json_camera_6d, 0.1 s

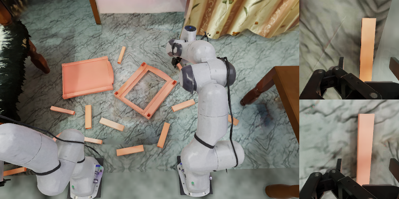R 223 -253 1353, -2 46 89, -91 36 -21, 81. L -766 395 1001, 9 32 94, 24 91 -34, 79. Camera 1114, 2 -46 -89
{"right": {"position": [0.223, -0.253, 1.353], "rotation": [0.411, 0.815, -0.409, -0.911, 0.357, -0.205], "gripper": 0.081}, "left": {"position": [-0.766, 0.395, 1.001], "rotation": [0.967, -0.255, -0.004, 0.239, 0.911, -0.336], "gripper": 0.079}}

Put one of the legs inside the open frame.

{"right": {"position": [0.223, -0.252, 1.353], "rotation": [0.411, 0.814, -0.410, -0.911, 0.357, -0.206], "gripper": 0.080}, "left": {"position": [-0.774, 0.398, 1.003], "rotation": [0.970, -0.242, 0.015, 0.232, 0.909, -0.345], "gripper": 0.080}}
